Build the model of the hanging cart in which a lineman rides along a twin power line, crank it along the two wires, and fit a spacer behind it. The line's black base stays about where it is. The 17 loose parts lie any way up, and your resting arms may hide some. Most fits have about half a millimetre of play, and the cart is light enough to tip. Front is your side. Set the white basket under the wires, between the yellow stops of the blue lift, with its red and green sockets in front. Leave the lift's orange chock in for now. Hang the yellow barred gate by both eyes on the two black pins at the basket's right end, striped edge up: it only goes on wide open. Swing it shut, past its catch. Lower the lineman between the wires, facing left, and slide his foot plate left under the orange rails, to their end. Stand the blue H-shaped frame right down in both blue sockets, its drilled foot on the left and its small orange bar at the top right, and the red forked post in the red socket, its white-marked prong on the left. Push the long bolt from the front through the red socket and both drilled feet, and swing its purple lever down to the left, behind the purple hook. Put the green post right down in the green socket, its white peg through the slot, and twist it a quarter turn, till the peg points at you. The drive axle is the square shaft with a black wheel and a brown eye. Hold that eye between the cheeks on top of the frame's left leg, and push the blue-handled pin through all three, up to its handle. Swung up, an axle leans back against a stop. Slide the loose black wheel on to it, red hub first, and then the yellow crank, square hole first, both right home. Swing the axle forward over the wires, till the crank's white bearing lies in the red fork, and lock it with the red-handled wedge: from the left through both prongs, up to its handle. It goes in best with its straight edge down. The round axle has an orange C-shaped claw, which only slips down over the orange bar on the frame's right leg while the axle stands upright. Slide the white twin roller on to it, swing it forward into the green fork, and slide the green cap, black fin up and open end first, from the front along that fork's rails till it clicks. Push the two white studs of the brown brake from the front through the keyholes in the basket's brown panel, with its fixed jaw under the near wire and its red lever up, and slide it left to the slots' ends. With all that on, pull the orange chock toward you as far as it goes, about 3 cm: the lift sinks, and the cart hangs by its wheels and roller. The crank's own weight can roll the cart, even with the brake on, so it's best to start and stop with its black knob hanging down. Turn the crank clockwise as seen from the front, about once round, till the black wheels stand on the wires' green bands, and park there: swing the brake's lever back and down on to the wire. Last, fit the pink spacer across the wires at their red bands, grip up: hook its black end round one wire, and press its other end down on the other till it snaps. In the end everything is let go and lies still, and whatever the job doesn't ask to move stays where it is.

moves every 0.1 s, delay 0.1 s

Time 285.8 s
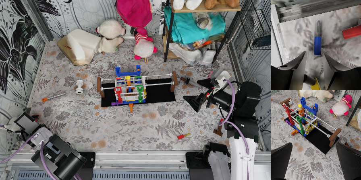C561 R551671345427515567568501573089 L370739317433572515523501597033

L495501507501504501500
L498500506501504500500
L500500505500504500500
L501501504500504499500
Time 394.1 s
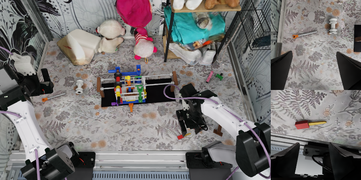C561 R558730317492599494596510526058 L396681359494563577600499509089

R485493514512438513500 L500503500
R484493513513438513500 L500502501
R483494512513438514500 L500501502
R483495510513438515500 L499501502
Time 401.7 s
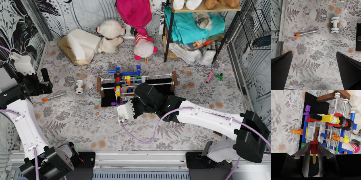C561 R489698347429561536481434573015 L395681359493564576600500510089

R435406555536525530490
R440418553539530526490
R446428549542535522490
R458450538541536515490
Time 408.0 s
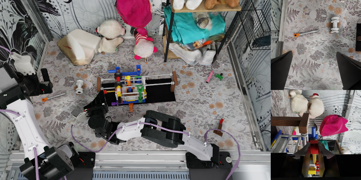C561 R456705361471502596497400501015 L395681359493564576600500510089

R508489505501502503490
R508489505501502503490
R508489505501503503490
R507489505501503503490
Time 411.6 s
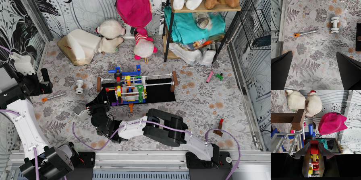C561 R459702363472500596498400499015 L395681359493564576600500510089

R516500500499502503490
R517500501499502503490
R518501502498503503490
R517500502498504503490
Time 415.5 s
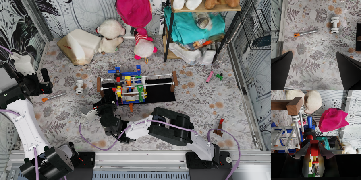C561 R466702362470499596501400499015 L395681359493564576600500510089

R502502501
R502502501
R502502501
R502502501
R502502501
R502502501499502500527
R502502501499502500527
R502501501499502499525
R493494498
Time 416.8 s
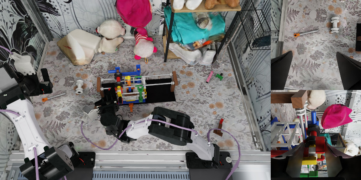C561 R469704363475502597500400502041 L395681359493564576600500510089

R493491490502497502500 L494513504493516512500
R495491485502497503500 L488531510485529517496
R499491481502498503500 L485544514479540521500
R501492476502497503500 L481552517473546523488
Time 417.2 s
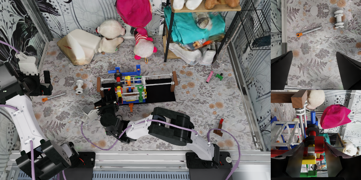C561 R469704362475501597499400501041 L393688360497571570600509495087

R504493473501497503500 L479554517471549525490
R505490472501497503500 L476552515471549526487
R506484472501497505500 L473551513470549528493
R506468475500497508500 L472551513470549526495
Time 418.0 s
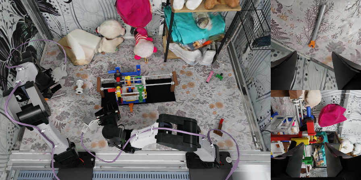C561 R472697350471500596503400501041 L382726374504599515550511414070

R515450520494486525500 L495514503488516506500
R521455528493485526500 L497504498492509503500
R524457529492483527500 L497498496495505502500
R530457529491481530507 L498497494495503501500
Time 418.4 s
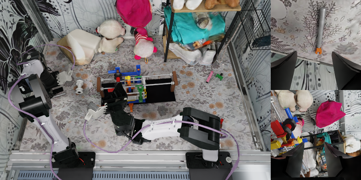C561 R479682358466497594525403506041 L381732377500600506534505406070

R535458528490479532507 L499497493495502501500
R541461524490477533512 L499497493495501500500
R544465519489476534508 L499497492495501500500
R545471509488473534513 L500498493496501500500
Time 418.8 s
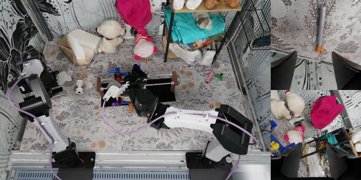C561 R496668370459492591552416516052 L381732377499600505533505406070

R546476501487471534508 L500500494497501500500
R547482487486468534512 L500500495
R548487477485466534507 L500500498
R544497463483464531513
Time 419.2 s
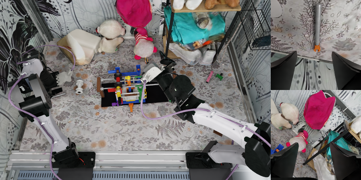C561 R519659376450483585573439531066 L381731375499600502532502405070

R540505453482463529508
R530519442479463525513
R523530436477463522508
R514543432475465518511
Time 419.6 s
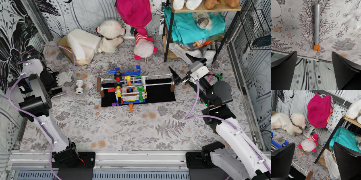C561 R541658367441475577579466551081 L381731375499600501532501405070

R511552432473468516506
R505552441475474513500
R502546451479479510500
R498531467487486506500
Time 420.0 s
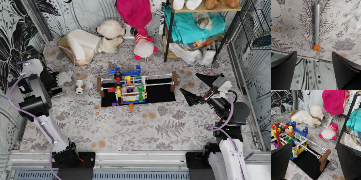C561 R551671351432479570573491568089 L381731375499600501532501405070

R499523481491492504500
R497513489496495502500
R496508492498496501500
R496506494498496500500
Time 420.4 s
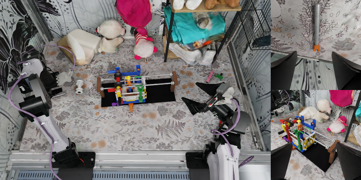C561 R552676346429481568570500572089 L381731375499600501532501405070

R496505495498496500500
R496506496498497500500
R497505496499497500500
R497505497
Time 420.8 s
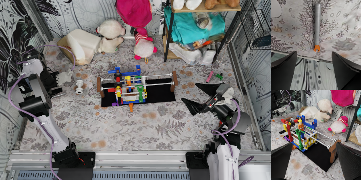C561 R551677345429481568569500573089 L381731375499600502532502405070

R498504497
R499502499
hold
hold
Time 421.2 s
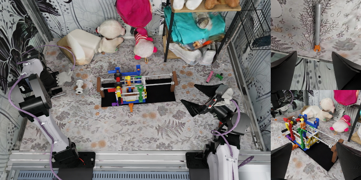C561 R551678345427482566567500574089 L381731375499600502532502405070

hold
hold
L501505500500499500483
L502509501501499500483
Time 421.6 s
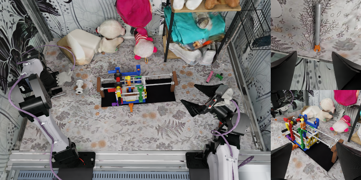C561 R551678345427482566567500574089 L381731375499600502532502405065

L504518501501499500462
L506527498500499499473
L507530497499499499482
L506529497
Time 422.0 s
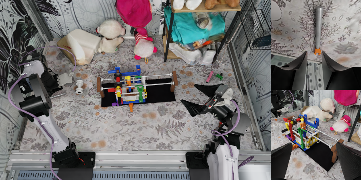C561 R551678345427482566567500574089 L381735375499600503532503405028

L505523498
L504517499
L503511499
L503508499
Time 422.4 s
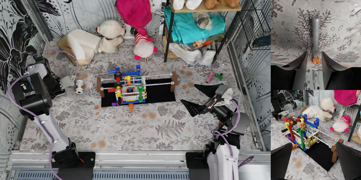C561 R551678345427482566567500574089 L381740375499600503532503405028

L504507497
L504507496
L504507496497499498500
L504507495497499498500
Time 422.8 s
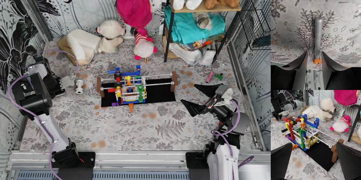C561 R551678345427482566567500574089 L381741375498600504532505405028

L504506496497500498500
L504503497
L503500498
L502500497
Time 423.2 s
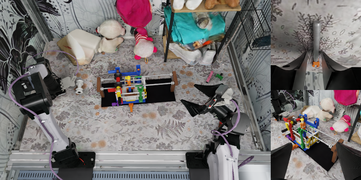C561 R551678345427482566567500574089 L382742375499600502533503405028

L501499497
hold
hold
hold
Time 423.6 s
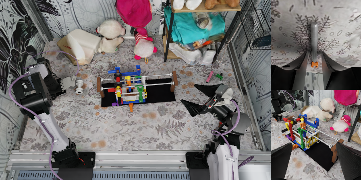C561 R551678345427482566567500574089 L382742374500600501533501405028

hold
hold
hold
L499499501501500501472
L500499501501500501472
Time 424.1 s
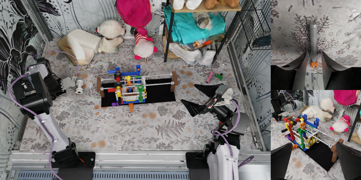C561 R551678345427482566567500574089 L383742374500600501533501405022

L499499501501500501483
L499499501501500501491
L499499501501500501491
L499499501501500501491
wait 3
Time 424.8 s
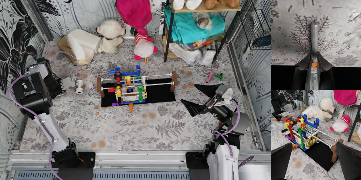C561 R551678345427482566567500574089 L383742374500600501533501405009

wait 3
L500496500
L501492499499499500491
L509479501503496497491
L517466503506492495491
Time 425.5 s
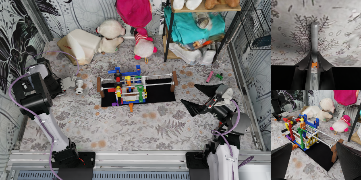C561 R551678345427482566567500574089 L383742374500600501533501406009

L540451511517488489491
L561440519527486483491
L577437519532486478491
L582438520533487475491
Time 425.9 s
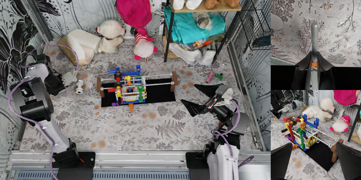C561 R551678345427482566567500574089 L393731375506599515542512410009

L581440521531489471491
L580442521528491468491
L580441521526495466491
L581439520524499464491
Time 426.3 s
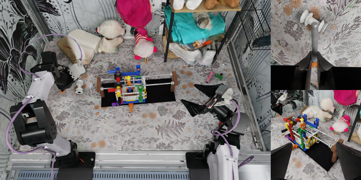C561 R551678345427482566567500574089 L416714378524587544554525420009

L583436519522503463491
L583434519521506461491
L582434517518510461491
L581434515516514462491
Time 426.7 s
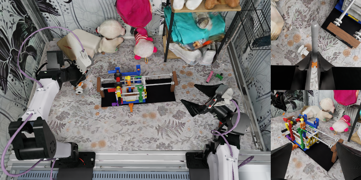C561 R551678345427482566567500574089 L439699381548566558561522424009

L580434514514518463491
L581434511513522464491
L582435509511526465491
L583439508508530466491
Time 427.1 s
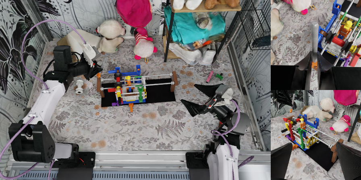C561 R551678345427482566567500574089 L461685383574539555555511417009

L583449509506534469491
L584452510506536471491
L577466513509534476491
L569482514510530481491
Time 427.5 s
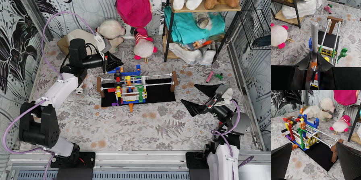C561 R551678345427482566567500574089 L486679386594516530531495405009

L546497513511521487491
L528505511510513492491
L513500508510507495491
L507494506509504496491
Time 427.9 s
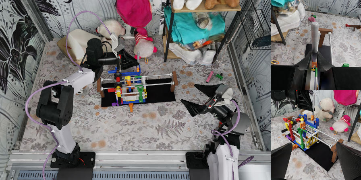C561 R551678345427482566567500574089 L501685389599505511511492401009

L505491505508502497491
L503493505506502498491
L502495505505501498491
L502496506504501499491
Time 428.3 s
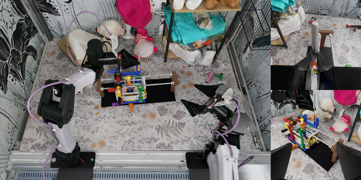C561 R551678345427482566567500574089 L501683389600503509509497401009

L502497505504501499491
L502497505503501499491
L502497505503501499491
L502495505503501499491
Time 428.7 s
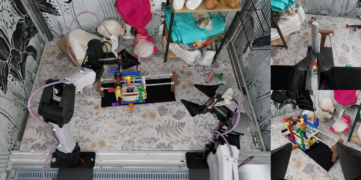C561 R551678345427482566567500574089 L501684389600502509509497400009

L501493503503500499491
L500493502
L500496500
L500497500
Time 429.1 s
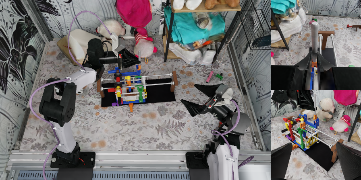C561 R551678345427482566567500574089 L502683390600501508508499400009

L500498499
L500498500
L500498500
L500498500
L500498500
L500498499
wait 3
L499500500
L498501502
L497503503
L497505504500500499491
L498508505
L497510507
L496513507
L496516508
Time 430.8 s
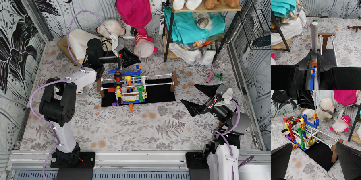C561 R551678345427482566567500574089 L502682391600500508508501400009

L496515507
L496513507
L496511506
L496511506
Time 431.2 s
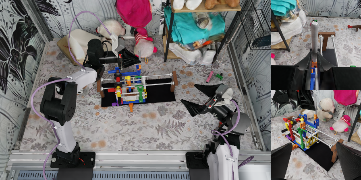C561 R551678345427482566567500574089 L502683391600500507507501400009

L496512506
L496512506
L496511505
L498507503
